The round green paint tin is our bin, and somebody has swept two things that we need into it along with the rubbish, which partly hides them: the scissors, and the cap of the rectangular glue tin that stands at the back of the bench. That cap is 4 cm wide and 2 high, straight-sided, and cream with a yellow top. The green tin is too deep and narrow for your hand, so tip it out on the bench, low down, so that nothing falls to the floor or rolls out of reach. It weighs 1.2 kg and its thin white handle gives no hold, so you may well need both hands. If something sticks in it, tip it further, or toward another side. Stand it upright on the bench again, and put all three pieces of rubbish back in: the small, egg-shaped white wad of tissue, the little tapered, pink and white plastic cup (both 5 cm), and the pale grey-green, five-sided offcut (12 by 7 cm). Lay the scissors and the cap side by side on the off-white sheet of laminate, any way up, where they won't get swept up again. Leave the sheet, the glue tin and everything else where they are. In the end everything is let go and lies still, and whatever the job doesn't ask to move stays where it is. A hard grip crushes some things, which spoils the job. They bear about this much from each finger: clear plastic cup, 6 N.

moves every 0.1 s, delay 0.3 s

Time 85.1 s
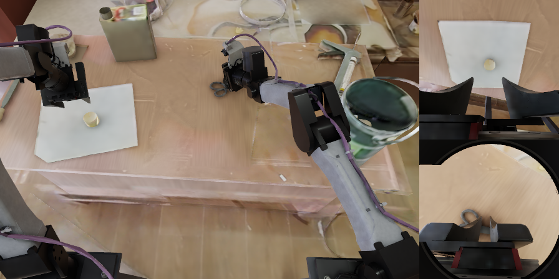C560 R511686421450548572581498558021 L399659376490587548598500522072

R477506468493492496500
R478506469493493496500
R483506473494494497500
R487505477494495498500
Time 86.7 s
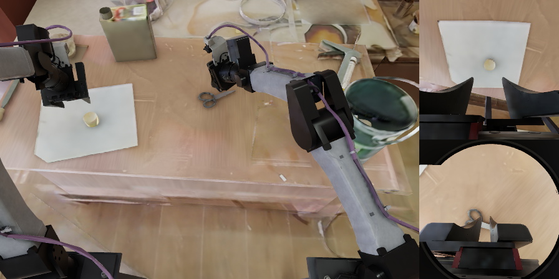C560 R501677409446560559574500567020 L399659376490587548598500522072

R498476502
R498478502
R499484501
R500496499
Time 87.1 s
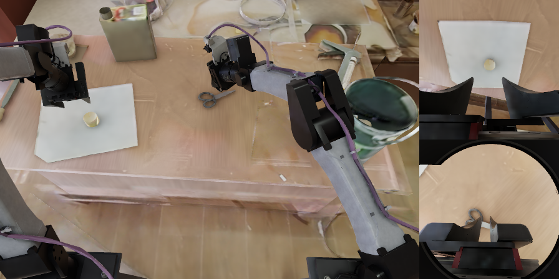C560 R501676409446560559574500567020 L399659376490587548598500522072

R501507496
R502512496
R502510497
R501506499
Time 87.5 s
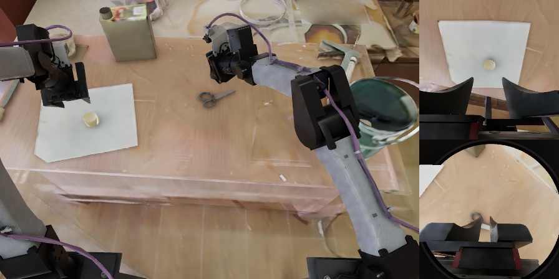C560 R500668410445557561574499568020 L399659376490587548598500522072

R501506499
R501506499
R501506499
R500506499
R500506499
R501505499
R501505499
R500505499
R500505499
R500505499
R501505499
R501505499
R501504499
R507502494498501499500 L509501503501503500493
R514499490497503499500 L518502506502506500493
R531486480496509498500 L540504512504513498495
R543458479499514499500 L563507516505520497500
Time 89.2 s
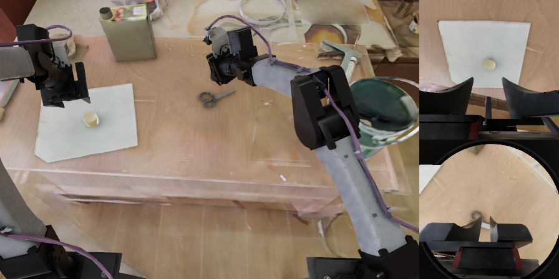C560 R500670409445558560574500568020 L399659376490587548598500522071

R553430484503519500500 L581511517506526496500
R559417490505522500500 L587514517506529495500
R564425486503523499500 L586518515505530495490
R566440479500524498500 L585523513503530496490
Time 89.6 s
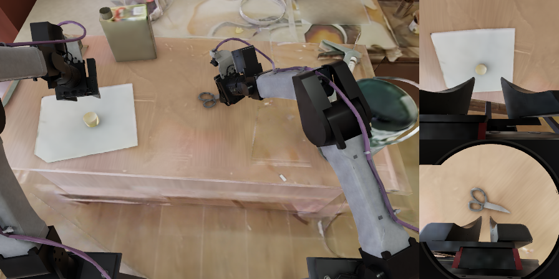C560 R510680395452570553577503564020 L410658382496583555599498511065

R567451473498524498500 L585523514504530496494
R566454471498524497500 L585516521506530496500
R561454475499522498500 L586508527509530496500
R556453480501521498500 L586505529510530495500
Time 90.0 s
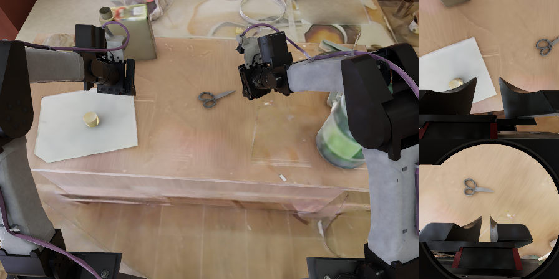C560 R528662385465572560587502549020 L438662387516579560598494481056

R542460488503517499500 L586507526510530495490
R531468493503513499500 L586509524509531496490
R519477498503509500500 L587510522509531496494
R513482501503507500500 L587510521509532496500
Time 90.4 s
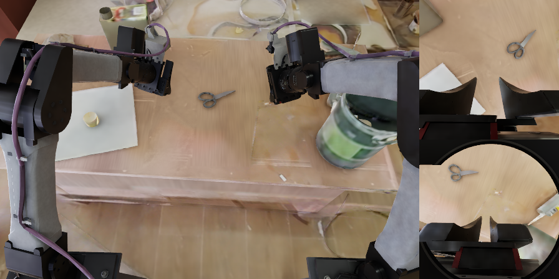C560 R546653374480578560595500532020 L465665395537573558588493453054

R510482503504506501500 L580510517509530496500
R509482503504505501500 L573510514508527496500
R508481504504505501500 L554509508506521497500
R508480505505505501500 L539507505505517497500
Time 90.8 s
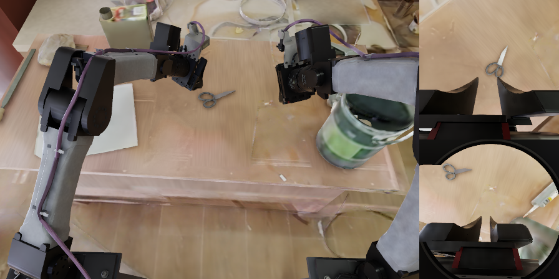C560 R550651371484579560596499527020 L492667403556565552571495430046

R507482505504504501500 L523505501503511498500
R504489503503503501500 L513504499502508499500
R502497501 L509505497501506499500
L508506496500505499500
